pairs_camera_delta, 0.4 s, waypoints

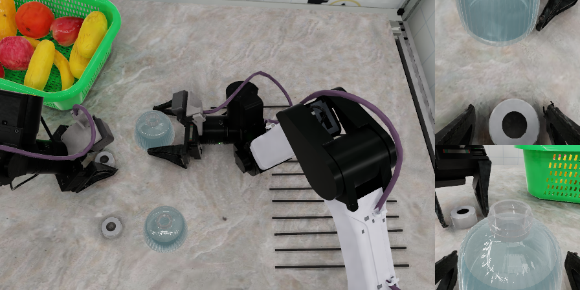R -119 -29 771, -100 0 8, 4 -89 45, 90. L -217 28 743, 59 6 81, 48 77 -41, 57. Camera 708, 9 -45 -89

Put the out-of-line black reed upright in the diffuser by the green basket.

R: position x=+3 y=+7 z=-5 rotation rx=-1.0 ry=-0.6 rz=-1.4 grip=+2 | L: position x=-4 y=-11 z=+1 rotation rx=+3.1 ry=-0.7 rz=+0.1 grip=+1
